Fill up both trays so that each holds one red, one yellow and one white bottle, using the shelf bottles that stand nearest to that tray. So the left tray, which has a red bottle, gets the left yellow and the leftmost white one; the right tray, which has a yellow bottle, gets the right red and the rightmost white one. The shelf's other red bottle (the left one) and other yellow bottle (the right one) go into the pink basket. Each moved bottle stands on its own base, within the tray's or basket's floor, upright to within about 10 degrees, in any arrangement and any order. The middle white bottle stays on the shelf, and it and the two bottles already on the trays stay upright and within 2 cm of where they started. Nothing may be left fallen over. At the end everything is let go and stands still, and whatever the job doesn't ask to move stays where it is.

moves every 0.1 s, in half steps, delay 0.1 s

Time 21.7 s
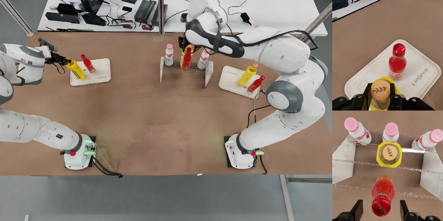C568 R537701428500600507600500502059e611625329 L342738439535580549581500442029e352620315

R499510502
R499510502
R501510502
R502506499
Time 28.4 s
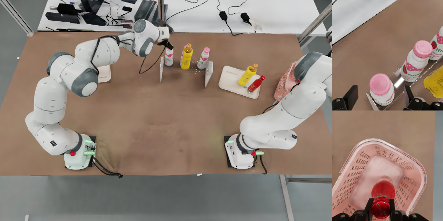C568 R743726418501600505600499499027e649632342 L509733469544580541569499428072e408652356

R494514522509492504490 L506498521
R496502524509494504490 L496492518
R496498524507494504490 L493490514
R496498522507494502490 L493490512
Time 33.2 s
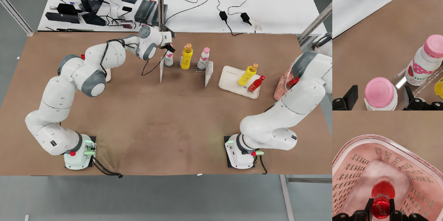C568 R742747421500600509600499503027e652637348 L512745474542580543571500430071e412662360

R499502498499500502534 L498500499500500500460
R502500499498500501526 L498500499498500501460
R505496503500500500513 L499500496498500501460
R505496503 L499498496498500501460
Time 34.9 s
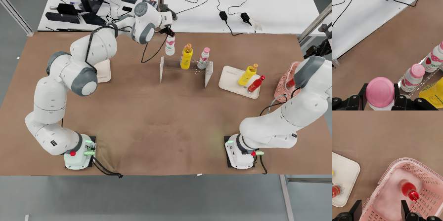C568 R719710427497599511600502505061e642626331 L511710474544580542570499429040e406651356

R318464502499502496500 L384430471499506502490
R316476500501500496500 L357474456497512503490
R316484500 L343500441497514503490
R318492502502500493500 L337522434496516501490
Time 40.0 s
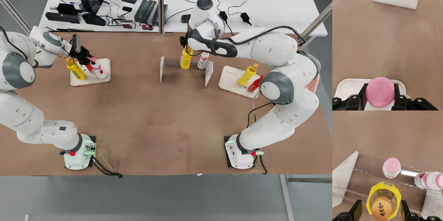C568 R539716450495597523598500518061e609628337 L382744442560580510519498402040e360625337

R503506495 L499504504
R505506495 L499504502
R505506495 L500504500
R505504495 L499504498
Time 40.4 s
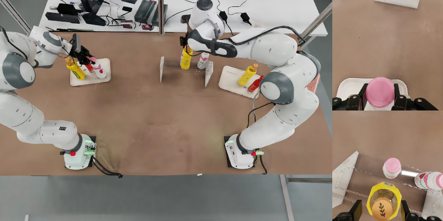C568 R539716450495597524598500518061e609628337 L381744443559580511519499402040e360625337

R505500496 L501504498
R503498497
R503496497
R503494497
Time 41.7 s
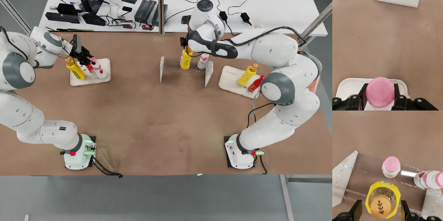C568 R540717449495597524598500518061e610627337 L382745443559580511519500402040e360625337

R499502502498500501460 L498500501500500500534
R498502501498500501460 L498500501500500500527
R498500501498500501471 L498498501500500500515
R498500501498500501471
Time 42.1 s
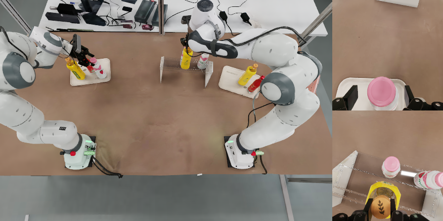C568 R540717449495597524598500518030e610627337 L381745443559580511519500402073e360625337

R498500501498500501471
hold
R498480501 L500482500
R498462501 L500468500
R498420501 L500436500
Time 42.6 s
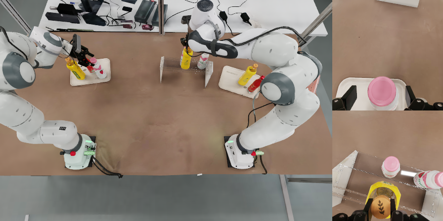C568 R540716449496597524598500518030e610627336 L381745443559580511519500402075e360625336

R496384501 L501406496
R495342497 L499370490
R492316494 L498348484
R507308488499494502490 L495350481
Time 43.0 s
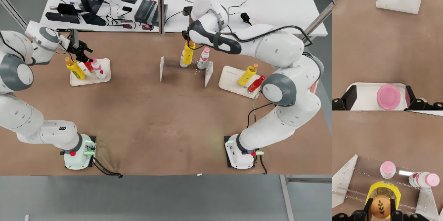C568 R541701450498597524599499515030e610626335 L382734445560579512518501402075e360623333

R521312484499494502490 L494364479
R564346474497492503490 L492404479495498504500
R602376470497492505490 L492436479493498504500
R641426464497492505490 L491468482493498504500
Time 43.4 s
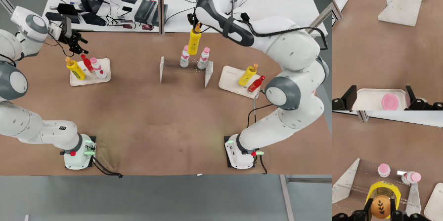C568 R547674447498597525599498515030e612625330 L382715445560579513518503402075e360621324

R664460455499494504490 L491486484493498504500
R675492444499494502490 L491492484493498504500
R679512433 L491494484493498504500
R678522429499494502490 L491494484493498504500
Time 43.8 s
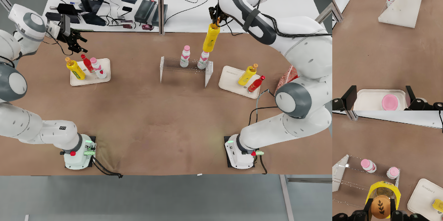C568 R572665444498597523599499516030e619621320 L383713445560579513518503402075e360621323

R674522430501494504490 L491494484493498504500
R670522433504494505490 L492492486495498504500
R668522438506494507490 L495490491
R666520440506494507490 L496492493
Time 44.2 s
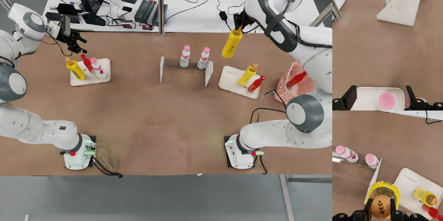C568 R601667435499598521599498516030e624620305 L382713444559580512519500402075e360621322

R664520441506494507490 L499494496
R661518444506494507490
R660516448507494504490 L502502499
R661514450507494504490 L504504499
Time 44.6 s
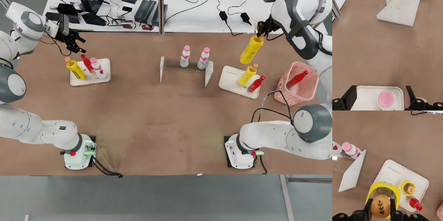C568 R629670427498598521599499515030e628621295 L381711443559580512519500402075e360620321

R663514452507494502490 L504504499
R665514453506494500490 L504504499
R670514454506492498490 L504504499
R672514453505492496490 L502504499
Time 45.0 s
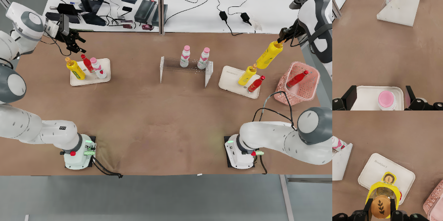C568 R655672419495598521599502515030e630622290 L381711443559580512519500402075e360620321

R674512455505494496490 L501504502
R675510457505494496490
R676508461505494495490
R682508467502494493490
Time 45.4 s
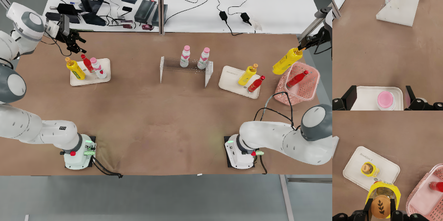C568 R681675410493597523599503516030e633622289 L382712443559580511519500402075e360620321

R687508472500496492490
R687528478500496492490
R684544483498496492490
R658582492498496494490
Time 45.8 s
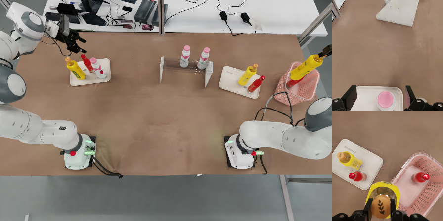C568 R708678402494597524599502516030e636622293 L381712443559580511519500402075e360620321

R636614498499496496490
R593646508501496496490
R559668513501494496490
R527666515501494498490
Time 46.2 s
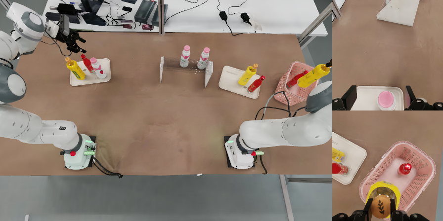C568 R727695398495597523599501516029e640621304 L381712443559580512519500402075e360620321

R510652514504494499490
R505612511504496499490
R506580509505496496490
R506542509505496496490
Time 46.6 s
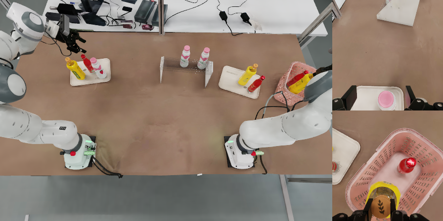C568 R728718399495598521599502517029e641622312 L381712443559580512519500402075e360620321

R507516511508496498490
R507500511508496498490
R507496511508496498490
R506496509506496498490
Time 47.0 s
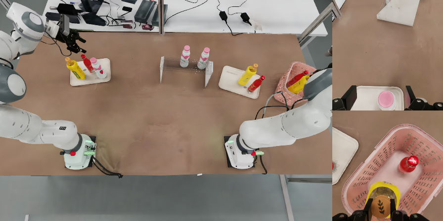C568 R728722399495598521599502516029e641622314 L381712443559580512519500402075e360620321

R506496509506496498490
R506498507506496498490
R505498505
hold
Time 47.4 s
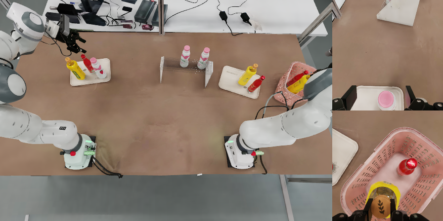C568 R729721400495597523598501518029e641622314 L381712443559580512519500402075e360620321

hold
hold
hold
R500516500
R500528500
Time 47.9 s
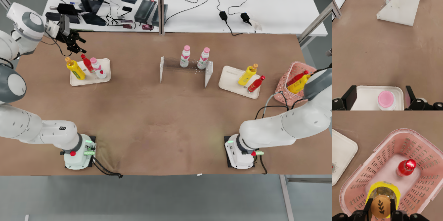C568 R729721400495597524598500519029e641622314 L381712443559580512519500402075e360620321

R500550500
R501566498
R501574498
R503576497
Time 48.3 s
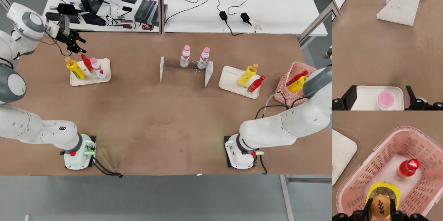C568 R729727400495597525598500519029e642622317 L381712443559580512519500402075e360620321

R503562497
R504550499
R504532499
R502520499
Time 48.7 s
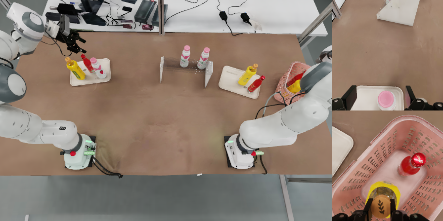C568 R729737400495597524598500518029e642623322 L381712443559580512519500402075e360620321

R500510500
hold
hold
hold
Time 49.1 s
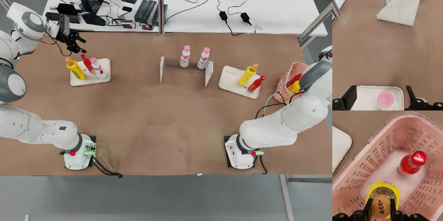C568 R729739400495597524598500518029e642624324 L381712443559580512519500402075e360620321

R498502501500500500540
R498502501500500500540
R498502501500500500540
R498500501500500500535
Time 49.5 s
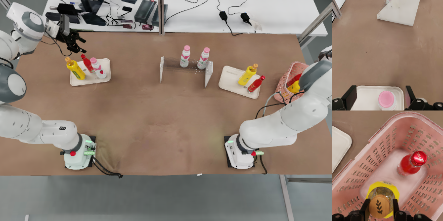C568 R729739400495597524598500518044e642624324 L381712443559580512519500402075e360620321

R499498502500500500522
R499498502500500500509
R501478502
R500460500
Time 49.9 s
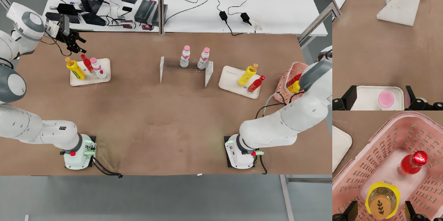C568 R729739400495597524598500518073e642624324 L381712443559580512519500402075e360620321

R489424505
R474392509
R430390523496502501500
R391400534
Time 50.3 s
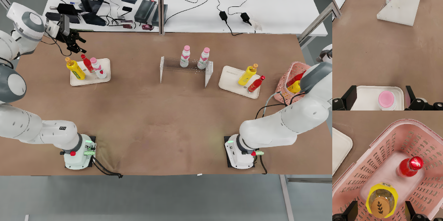C568 R729733402496597524598499519073e642623320 L381712443559580512519500402075e360620321

R353436546496500501500
R327470551494498502500
R317496550492498500500
R317506550489498499500
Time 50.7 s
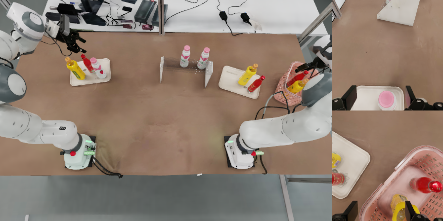C568 R709723412495597523598500521073e638621310 L381712443559580512519500402075e360620321

R325506550491498496500
R330504552490498494500
R336504551490498494500
R338502552490498494500
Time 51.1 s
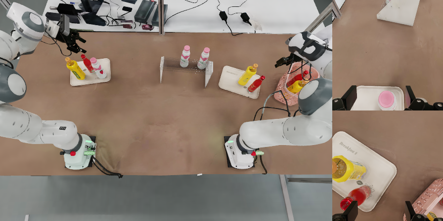C568 R681725422494598518597501524073e635621309 L381712443559580512519500402075e360620321

R340502554490498492500
R345504555488498493500
R347510556487500491500
R351512561485500492500
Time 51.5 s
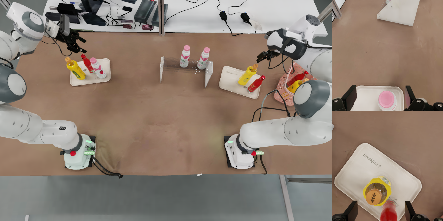C568 R654725431494599515596502528073e632620311 L381712443559580512519500402075e360620321

R353512569485500490500
R353510575483498490500
R352510580483500490500
R350510582483500490500
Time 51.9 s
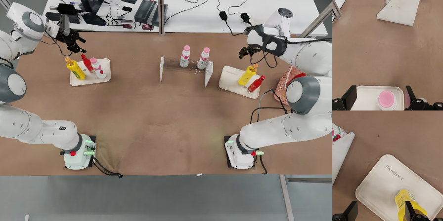C568 R629727440495599511595501531073e627621320 L381712443559580512519500402075e360620321

R348512583485500492500
R346514583485500492500
R346514583488502493500
R346516583488504493500
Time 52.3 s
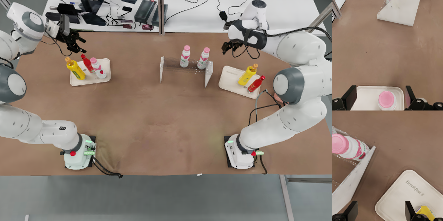C568 R604728450496600506594502535073e621625333 L381712443559580512519500402075e360620321

R361516577490504492500
R376516571490504492500
R410518558492506492500
R436516546494506493500
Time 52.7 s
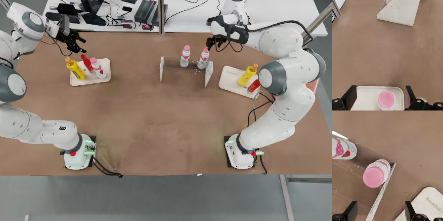C568 R581731460497600502593502536073e614631346 L381712443559580512519500402075e360620321

R469510531496506493500
R490502517496508493500
R500496506496508493500
R502492501496508493500
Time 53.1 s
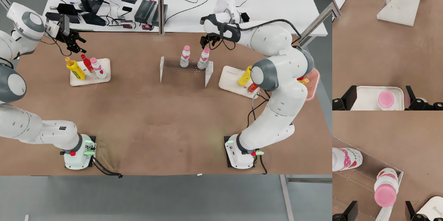C568 R575734464497600501593502537073e611635352 L381712443559580512519500402075e360620321

R504494501496508493500
R504496501496506493500
R503498503498506494500
R504502505500502494500
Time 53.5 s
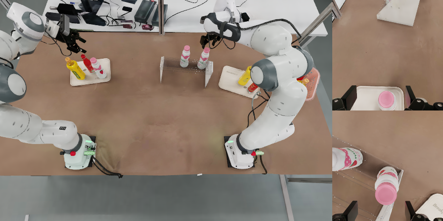C568 R575732464497600500594503534073e610636352 L381712443559580512519500402075e360620321

R505504505500502494500
R507504502
R507500502
R506498500
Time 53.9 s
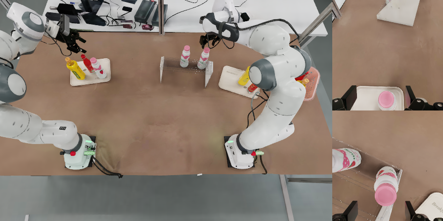C568 R575733464499600500594501533073e610636353 L381712443559580512519500402075e360620321

R504498499
hold
hold
hold
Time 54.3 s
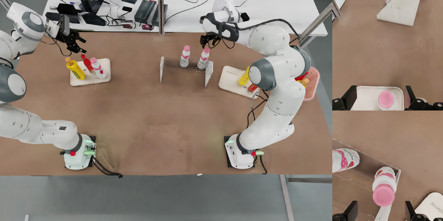C568 R576733465500600500594500533073e609637353 L381712443559580512519500402075e360620321

R502510499
R504524501
R504546501
R504564501
R503568503
R502564501
